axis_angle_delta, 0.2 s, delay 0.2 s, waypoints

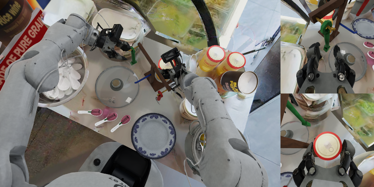R 608 80 132, 41 71 -57, 87 -50 1, 88. L 555 267 151, 22 -86 -45, -97 -25 0, 41. Camera 240 13 891, 23 13 -96, 49 -87 0

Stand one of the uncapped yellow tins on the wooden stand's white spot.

right position: 0.0 0.0 -0.7; rotation: -0.17 -0.64 -0.75 0.2; gripper: 4.8
left position: 0.0 0.1 0.0; rotation: 0.33 -0.86 -0.38 0.1; gripper: 4.2
